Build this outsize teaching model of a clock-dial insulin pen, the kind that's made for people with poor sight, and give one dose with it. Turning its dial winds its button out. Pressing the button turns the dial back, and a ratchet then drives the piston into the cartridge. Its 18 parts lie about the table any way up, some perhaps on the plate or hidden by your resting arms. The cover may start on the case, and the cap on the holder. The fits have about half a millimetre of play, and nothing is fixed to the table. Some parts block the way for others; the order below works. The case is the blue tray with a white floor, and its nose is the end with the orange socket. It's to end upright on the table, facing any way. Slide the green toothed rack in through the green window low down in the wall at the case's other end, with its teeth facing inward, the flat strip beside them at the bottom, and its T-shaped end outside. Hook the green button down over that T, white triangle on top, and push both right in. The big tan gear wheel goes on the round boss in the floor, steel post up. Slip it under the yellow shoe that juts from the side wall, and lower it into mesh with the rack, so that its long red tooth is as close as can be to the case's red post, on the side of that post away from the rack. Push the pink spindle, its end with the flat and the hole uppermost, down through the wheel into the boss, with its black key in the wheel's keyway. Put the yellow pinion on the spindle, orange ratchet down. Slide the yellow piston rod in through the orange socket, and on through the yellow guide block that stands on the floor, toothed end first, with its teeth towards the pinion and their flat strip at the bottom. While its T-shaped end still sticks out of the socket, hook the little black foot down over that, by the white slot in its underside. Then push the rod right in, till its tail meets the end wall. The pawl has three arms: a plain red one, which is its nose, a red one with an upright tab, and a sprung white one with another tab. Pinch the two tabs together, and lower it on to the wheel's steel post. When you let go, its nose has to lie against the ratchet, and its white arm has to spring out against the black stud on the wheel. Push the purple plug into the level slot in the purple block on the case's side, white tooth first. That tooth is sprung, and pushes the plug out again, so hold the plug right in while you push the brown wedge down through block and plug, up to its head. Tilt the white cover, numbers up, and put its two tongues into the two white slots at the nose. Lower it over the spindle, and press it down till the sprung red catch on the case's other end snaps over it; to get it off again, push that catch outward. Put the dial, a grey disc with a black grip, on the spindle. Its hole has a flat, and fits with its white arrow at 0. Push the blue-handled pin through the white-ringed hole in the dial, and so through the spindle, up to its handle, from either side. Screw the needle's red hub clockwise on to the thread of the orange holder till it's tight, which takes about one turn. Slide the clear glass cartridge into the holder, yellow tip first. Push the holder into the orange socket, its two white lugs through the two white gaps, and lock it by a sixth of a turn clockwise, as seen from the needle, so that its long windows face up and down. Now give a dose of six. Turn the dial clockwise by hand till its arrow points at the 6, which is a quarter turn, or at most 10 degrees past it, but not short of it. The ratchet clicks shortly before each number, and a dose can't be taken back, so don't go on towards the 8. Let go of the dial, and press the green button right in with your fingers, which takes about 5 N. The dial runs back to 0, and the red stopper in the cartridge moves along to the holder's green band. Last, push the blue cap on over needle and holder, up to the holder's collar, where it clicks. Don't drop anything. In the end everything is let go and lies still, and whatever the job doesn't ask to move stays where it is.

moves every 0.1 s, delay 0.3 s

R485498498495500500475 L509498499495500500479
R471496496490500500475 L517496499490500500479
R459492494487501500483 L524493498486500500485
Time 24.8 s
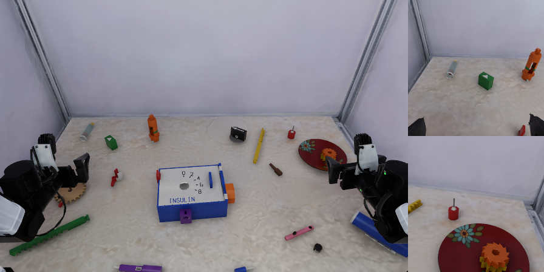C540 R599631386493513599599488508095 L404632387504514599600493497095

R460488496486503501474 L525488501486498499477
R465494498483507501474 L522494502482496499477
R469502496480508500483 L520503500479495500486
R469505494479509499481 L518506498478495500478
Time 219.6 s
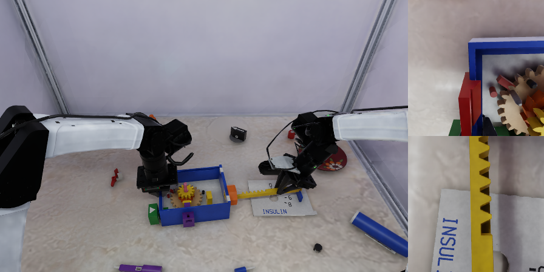C540 R552651370451587493487501599013 L469651367498599513599500512008

hold
hold
hold
hold
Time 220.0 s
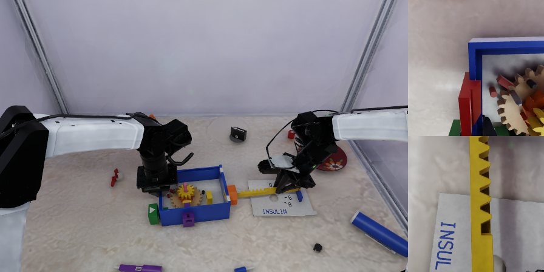C540 R551651371450586493488500599013 L469651367498599513599500512008

R498500499
R495500500
R494500500
R493500500
R492499502
R494499502
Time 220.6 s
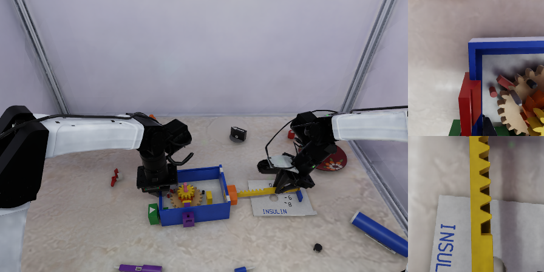C540 R550651371450586493488501599013 L469651367498599513599500512008

R496499503
R499500503
R500500503
R500500503
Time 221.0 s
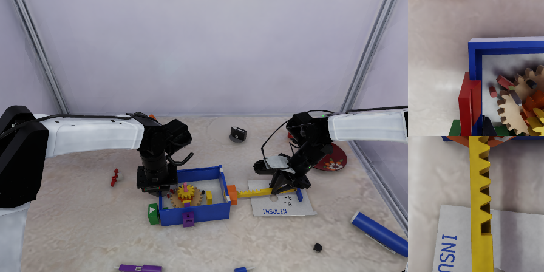C540 R548651370450586493488501599013 L469651367498599513599500512008

R500499502
R501499502
hold
hold
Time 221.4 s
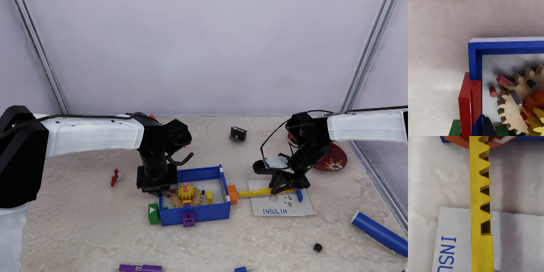C540 R548651371450586493488501599013 L469651367498599513599500512008

R498499501
R495498501501499499500
R495498501
R496499500
R498502499
R498502498
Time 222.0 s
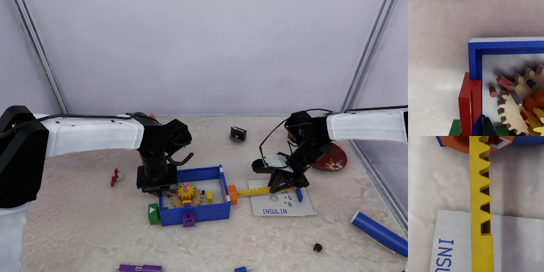C540 R546650371449586493487500599013 L469651367498599513599500512008

R498502498
R497502498
R497503498
R496504498
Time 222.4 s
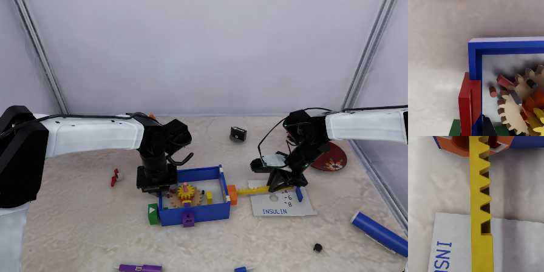C540 R546650371450586494487500599013 L469651367498599513599500512008

R495504498
R494503498
R494502498
R497501500
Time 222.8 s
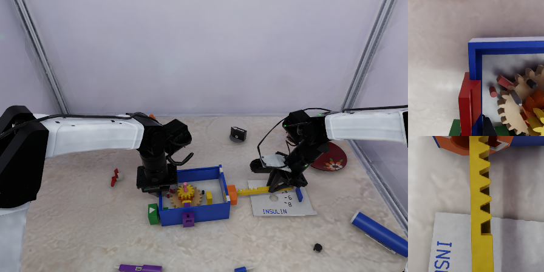C540 R546651371451587494488500599013 L469651367498599513599500512008

hold
hold
hold
hold
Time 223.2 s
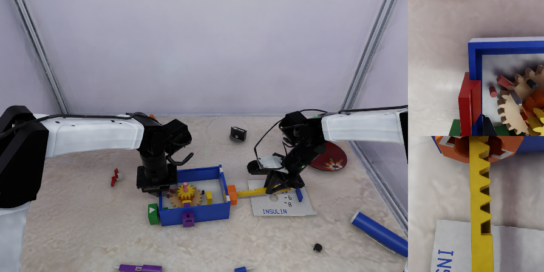C540 R544651371451587493487500599013 L469651367498599513599500512008

R495500499
R490500498
R487500498
R490500499500501499500
R492500499
R493500499
R492500499
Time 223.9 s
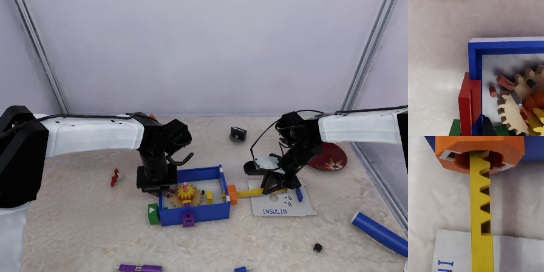C540 R541651370450587493487500599013 L469651367498599513599500512008

R492500499
R492500499
R495500499
R498501500
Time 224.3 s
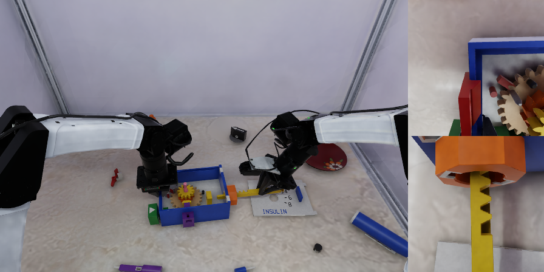C540 R538651370451587493488501599013 L469651367498599513599500512008

hold
hold
hold
R498500500
